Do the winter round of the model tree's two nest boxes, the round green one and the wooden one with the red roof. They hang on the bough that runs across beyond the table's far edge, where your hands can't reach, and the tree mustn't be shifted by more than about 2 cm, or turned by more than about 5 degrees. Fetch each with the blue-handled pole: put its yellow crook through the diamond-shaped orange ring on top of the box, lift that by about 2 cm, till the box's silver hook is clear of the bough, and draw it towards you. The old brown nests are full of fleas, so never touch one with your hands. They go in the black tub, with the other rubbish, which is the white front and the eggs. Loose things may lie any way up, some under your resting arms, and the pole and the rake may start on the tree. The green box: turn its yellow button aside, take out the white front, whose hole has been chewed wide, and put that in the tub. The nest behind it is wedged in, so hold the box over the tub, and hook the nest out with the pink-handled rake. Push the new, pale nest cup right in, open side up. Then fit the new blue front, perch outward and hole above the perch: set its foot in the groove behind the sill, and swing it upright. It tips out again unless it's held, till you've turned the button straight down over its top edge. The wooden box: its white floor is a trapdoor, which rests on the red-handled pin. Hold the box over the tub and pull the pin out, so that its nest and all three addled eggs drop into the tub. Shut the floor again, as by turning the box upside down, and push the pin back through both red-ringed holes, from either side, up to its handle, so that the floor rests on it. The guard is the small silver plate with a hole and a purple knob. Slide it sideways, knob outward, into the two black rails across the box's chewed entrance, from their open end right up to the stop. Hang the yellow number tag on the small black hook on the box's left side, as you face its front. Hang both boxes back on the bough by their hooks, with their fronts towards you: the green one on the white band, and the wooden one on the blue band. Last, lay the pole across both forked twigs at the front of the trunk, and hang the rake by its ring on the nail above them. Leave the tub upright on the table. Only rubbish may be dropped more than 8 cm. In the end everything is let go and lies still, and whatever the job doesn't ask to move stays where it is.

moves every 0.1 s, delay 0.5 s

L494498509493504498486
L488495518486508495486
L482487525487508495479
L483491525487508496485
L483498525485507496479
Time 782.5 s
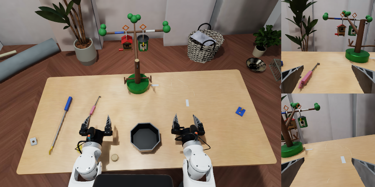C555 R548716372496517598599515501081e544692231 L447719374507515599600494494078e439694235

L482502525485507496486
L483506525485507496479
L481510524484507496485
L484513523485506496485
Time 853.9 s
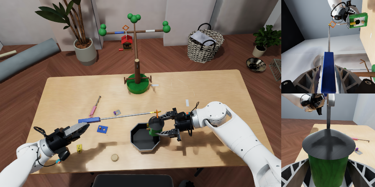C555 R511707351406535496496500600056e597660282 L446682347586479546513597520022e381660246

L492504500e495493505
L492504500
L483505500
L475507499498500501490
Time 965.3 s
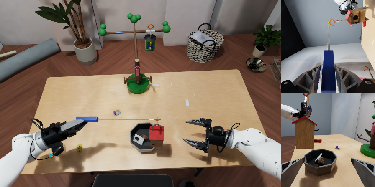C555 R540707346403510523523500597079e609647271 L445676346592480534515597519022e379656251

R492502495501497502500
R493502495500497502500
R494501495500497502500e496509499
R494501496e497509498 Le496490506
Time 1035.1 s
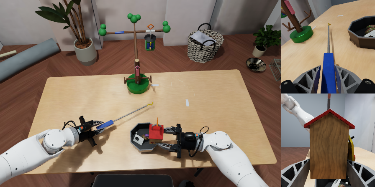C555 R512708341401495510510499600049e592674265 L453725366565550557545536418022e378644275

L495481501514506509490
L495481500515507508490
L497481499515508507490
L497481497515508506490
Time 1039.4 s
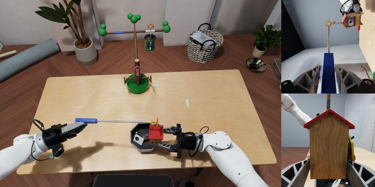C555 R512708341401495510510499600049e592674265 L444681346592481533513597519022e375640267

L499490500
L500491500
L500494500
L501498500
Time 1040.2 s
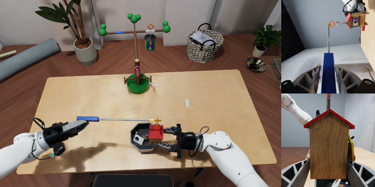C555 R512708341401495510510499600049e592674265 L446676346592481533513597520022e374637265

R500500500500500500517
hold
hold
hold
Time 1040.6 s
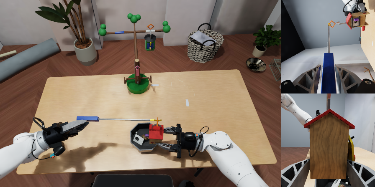C555 R512708341401495510510499600059e592674265 L446676346592481533513597519022e374637265

hold
R515501499
R530502498
R530504499
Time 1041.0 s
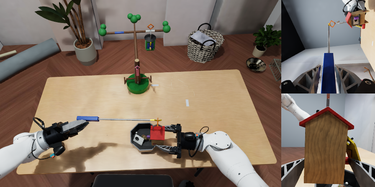C555 R512708341401495510510499600069e592674265 L446676346592481533513597520022e374637265

R529504498
R533503497
R530503499
R529503499e508490504 L495499503499498500490
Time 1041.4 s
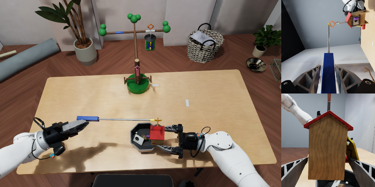C555 R519708340401494509509499600069e593673265 L447676346592481533513597520022e374637265

R533503498e507490506 L490499507499497500490
R529506498 L490499506499497501490
R513503500 L488498508499496501490
R503501500 L485498510499494500490
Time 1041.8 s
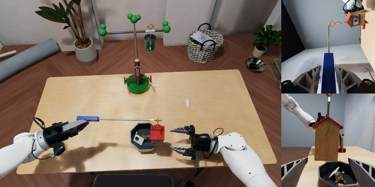C555 R531709339401494510510499600069e596671265 L446676346592480534514597519022e374637265

L478497515499492500490
Re504493504 L473498518498491501490
Re505492505 L471497520498490501490
R500502499 L472496520498490501490
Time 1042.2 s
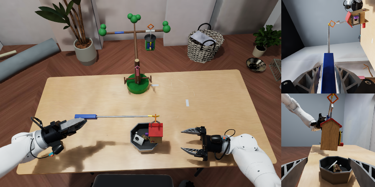C555 R540710338401495510510499600069e597668266 L443675349590481539513597519022e374636264

L473496520498491501490
L473495521498491500490
L474495523498491500490
L475495523498491501490
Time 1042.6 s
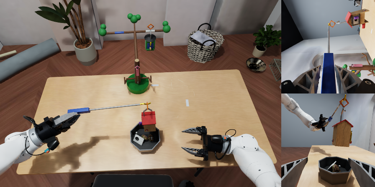C555 R540710338401495509510499600069e598668267 L434674356585482549511598518022e373635263

Re504493505 L476495523498491500490
Re504492505 L478495522498491500490
R500502498 L481496521498490500490
L483495520499489499490
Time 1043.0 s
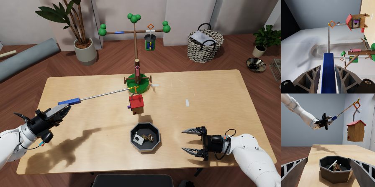C555 R539710338401494509510499600069e598667267 L424672365578483560509598516022e373634263

L488496518499489499490
L492496518499488500490
L498497517498487500490
L500497516498486499490
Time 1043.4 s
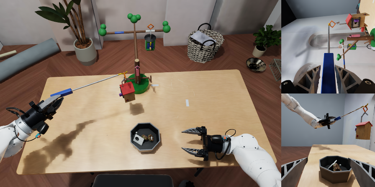C555 R540710338401495509510499600069e599665268 L414671376567485573507599513022e373634263

Re503494504 L508498515499485499490
Re503494505 L514499515499484499490
L526502514499485498490
L530503513499484498490
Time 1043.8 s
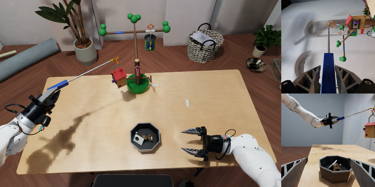C555 R540710338401495510510499600069e599665268 L412670383554487583505599512022e373634264

L535503512498485498490
L537503511498486498490
L528501508499490499490e512526516
L528499508499492499490e514527516
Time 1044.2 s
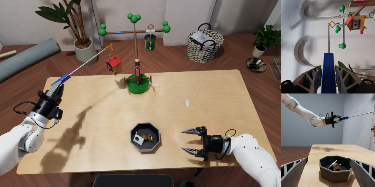C555 R540710338401495510510499600069e600664269 L416670390531487594503599512022e374636266

L527501510498488499490
L534500510498489499490
L532496512498490499490
Re502495504 L531496514497489500490
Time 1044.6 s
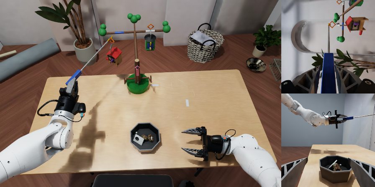C555 R540710338401495510510499600069e600664269 L430671395509490599502599510022e380647276

Re502495504 L530495513497490500490
L513502508497491498490e546556492
L507505507496490498490e547545493
L508504507497491498490
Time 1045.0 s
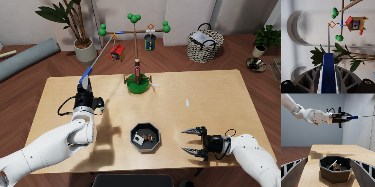C555 R540710338401495510510499600069e600663270 L441672398493494600502600507022e389659282

L511501506498494499490
L507501505498496500490
L505499504499497500490
L504498504499497500490
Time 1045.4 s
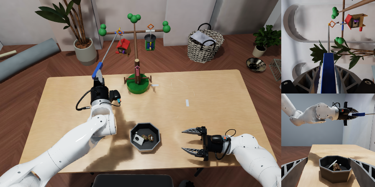C555 R540710338401495510510499600069e601662270 L452670402482497598501600504022e407676285

L505498504499497500490e518507502
L505498504e518507501
L505500503498498500490
L504501503498497500490
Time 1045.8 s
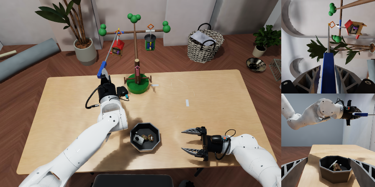C555 R540710338401495509510499600069e601662270 L455670404476499597501600501022e418682286

L504497503e518507498
Le513507495
L497505499
L497503499
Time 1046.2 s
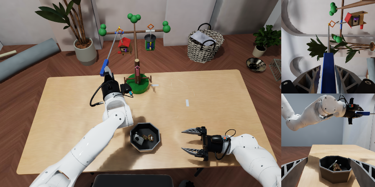C555 R540710338401495510510499600069e601662270 L457669405473501596501600499022e424684287

L498502500
L498501500
hold
hold
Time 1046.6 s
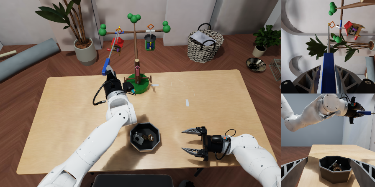C555 R540710338401495510510499600069e601662270 L459668406472501596501600500022e427685287

hold
hold
hold
hold
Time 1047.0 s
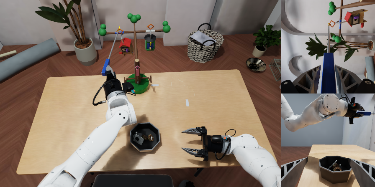C555 R540710338401495510510499600069e601662270 L459668406472501596501600499022e427685287

hold
hold
hold
hold
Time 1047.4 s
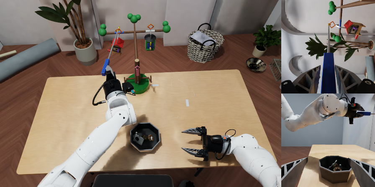C555 R540710338401495510510499600069e601662270 L458668406472501596501600499022e427685287

hold
hold
hold
hold
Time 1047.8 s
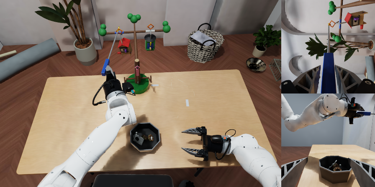C555 R540710338401495510510499600069e601662270 L458669406472501596501600499022e427685287

L499499506
L498498511
L498496514
L498496515e522505500
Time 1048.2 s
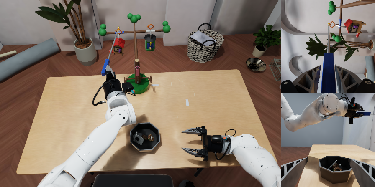C555 R540710338401495510510499600069e601662270 L458669406472501596501600499022e427685287

L499497513e526507497
L498502510
L499501510
L501498511e517501502
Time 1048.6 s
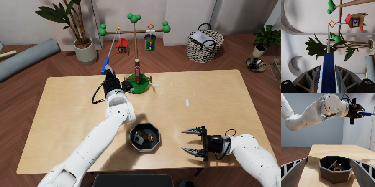C555 R540710338401495510510499600069e601662270 L458668410472500596500600500022e430685288

L501498511e520501501
L499501510
L499506506
L502506503
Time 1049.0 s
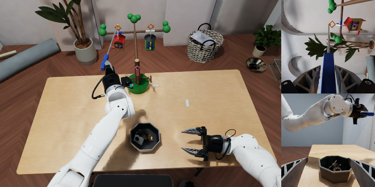C555 R540710338401495510510499600069e601662270 L457669414472501596501600499022e436686288

L503510501e514504494
L503512500e515505493
L501513499
L501510500
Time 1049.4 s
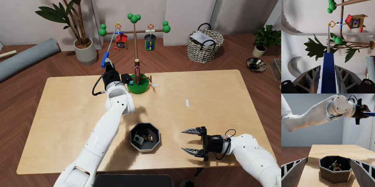C555 R540710338401495510510499600069e601662270 L456669418472501596500600500022e441687288

L502507500
L502508500
L502509500500500498490e511502496
L503509500e513502496
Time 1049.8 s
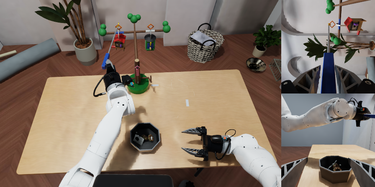C555 R540710338401495510510499600069e601662270 L457673418472500596500600500022e444687286

L502507500
L501504500
L502501500
L502501500
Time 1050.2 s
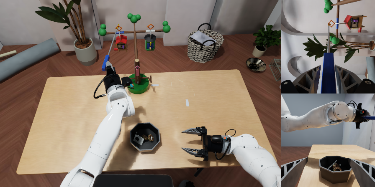C555 R540710338401495510510499600069e601662270 L457676418472500596501600500022e445688285

L502501500
L502501500
L502501500
hold
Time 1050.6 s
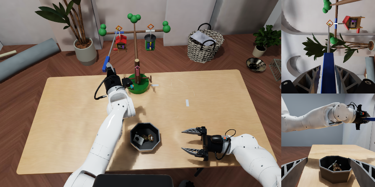C555 R540710338401495510510499600069e601662270 L457677418471500596502600500022e447688285

hold
hold
hold
hold
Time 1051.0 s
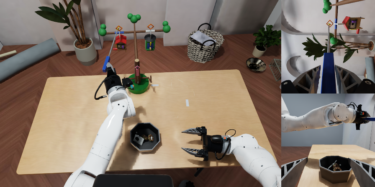C555 R540710338401495510510499600069e601662270 L457677418472500596502600500022e447688285

hold
hold
hold
hold
hold
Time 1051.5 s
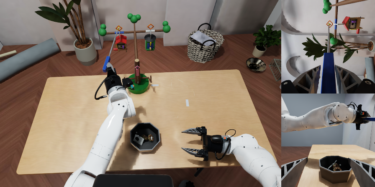C555 R540710338401495510510499600069e601662270 L457677418472501596502600500022e447688284

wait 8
R495498511505504495495 L500502498
R491496521510508491495 L500503496
R488491522511507490493 L501503495
R487492521511507490495 L500502495
R487492522512507489492 L499501494
R487493521511507489494 L498499493
R487492522511507489492 L497499492e503504491
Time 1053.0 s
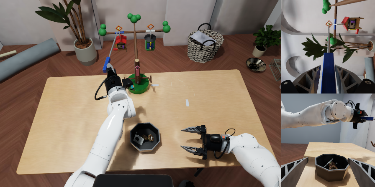C555 R538710344402503518517489598064e603659269 L457678417472501596502600499022e447689284

R487491522511506488495 L497499491e504504490
R487490523511506488493 L497500484
R487490524511506488495e500501500 L497498477500501500490
R487491524511505487492e498503501 L505499481500508499490
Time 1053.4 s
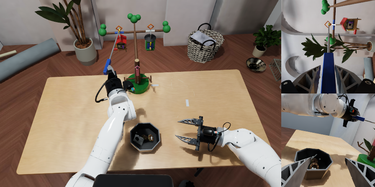C555 R533708354406516531525470592054e606655268 L458679415472501596502600500022e447690281

R486490524511505487494 L513499489500515499490
R485490523510504487492 L515500493500517499490
R485489524510504487495 L515500494500517499490
R485490524510504486493 L515503494501517499490
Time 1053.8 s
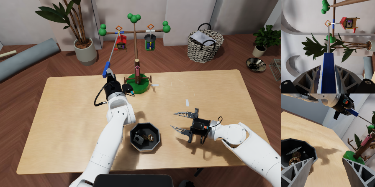C555 R530706363413528541526454585047e607653268 L457679409473502596503600499022e446692276

R485490523509503486495 L515505495501517499490
R484491523508503486492 L515510495499518499490
R485491524508503485494 L515510495499518499490
R484492522507502484500 L514513496500517499490
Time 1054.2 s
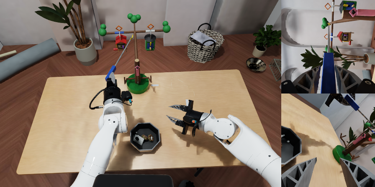C555 R526704373424539552520437575037e606654271 L465680406498503600505600497022e438694270

R485492523507502484500 L514516496500517499490
R484492523506501484500 L514519496499517499490
R485493523506501484500 L514519497499518499490
R487493523506502485500 L513520498499516499490
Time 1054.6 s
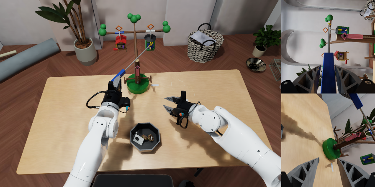C555 R522702384438548562508426566027e602655278 L474683403526503597507600495022e431694267

R489495518504502487500 L511519499499513500490
R490496515503501490500 L510516499499511500490
R494497508502500495500 L506512500499508500490
R498500502 L504510500500507500490
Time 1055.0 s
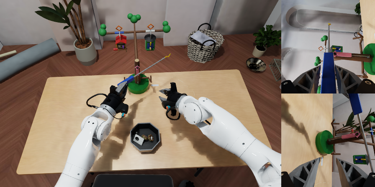C555 R517699395455557569489420559027e595656288 L482692400554503584508599491022e425692269

L503507500500506499490
L502506501500504500490
L502505501500503500490
L502505501500503500490
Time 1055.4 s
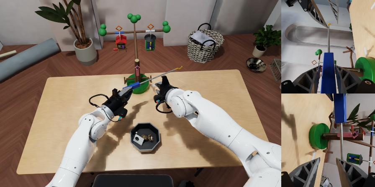C555 R514697400462559572480419556027e591655294 L486698399565504576507599489022e423690273

L502505501500504500490
L503504500500504500490
hold
L499499501
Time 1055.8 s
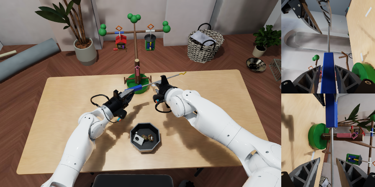C555 R514697400462559572480419556027e591655295 L489702398571504570507599488022e422689276

L498498502
L498498502
L499499501
hold
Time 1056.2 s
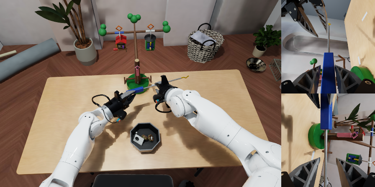C555 R514697400463559572480419556027e591655295 L490703398574504567507599487022e422688278

hold
R497504504
R493508507
R494506505
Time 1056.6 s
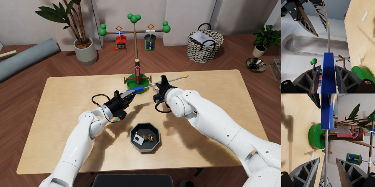C555 R514697400463559572480419556027e590655295 L490703398574504567507599487022e422688278

R496504505
R497504507
R496504507
R496502507
R496502506
R496502506
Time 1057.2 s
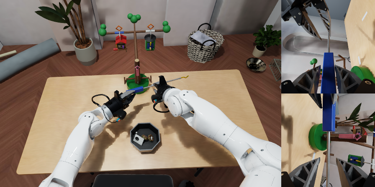C555 R512700402463559571480420556027e588656296 L490703398574504567507599487022e422688278

R497502505
R498501505
R499500503500500500473
R499498502500500500473
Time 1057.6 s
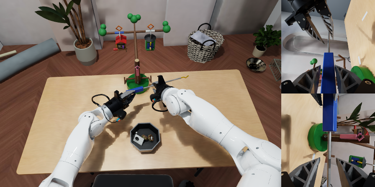C555 R511703404463559571480420556027e586657298 L490703398574504567507599487022e422688278

R499498501501499500487
hold
hold
hold
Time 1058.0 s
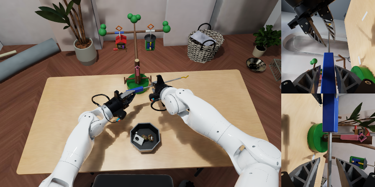C555 R510704406463560571480420556008e584658299 L490703398574504567507599487022e422688278

hold
hold
hold
hold
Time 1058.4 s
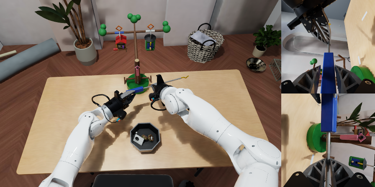C555 R510703406463559572480420556004e584658299 L490703398574504567507599487022e422688278

L500500500500500500519
L500500500500500500519
L500500500500500500515
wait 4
L492500492
L484500484
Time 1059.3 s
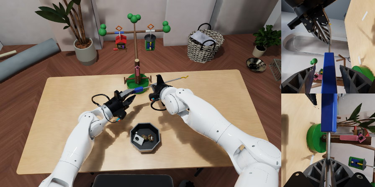C555 R510704406462559571479420556004e584657299 L489703398574504567507599487039e422688277

R494501510501504502496 L478503481
R487504520502508504496 L479502481
R482506523502508505496 L483502488
R484506523503508505496 L487503495
R486506523503508505496 L488502499
R486507520502507504496 L488502499
